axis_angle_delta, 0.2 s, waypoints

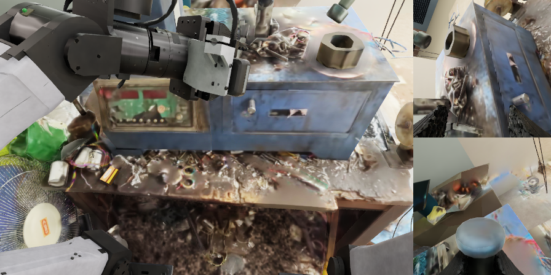R 391 -248 461, 93 -11 -34, -27 -84 -46, 19. L 240 -9 331, 43 -78 -44, -54 17 -82, 52. Camera -97 -4 564, 64 9 -76, 8 -100 -5

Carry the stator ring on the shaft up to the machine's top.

right position: 1.8 -1.1 -0.8; rotation: -0.38 -0.01 -0.93 2.7; gripper: 0.0
left position: 0.0 0.0 0.0; rotation: 0.31 0.28 -0.91 0.1; gripper: 5.2
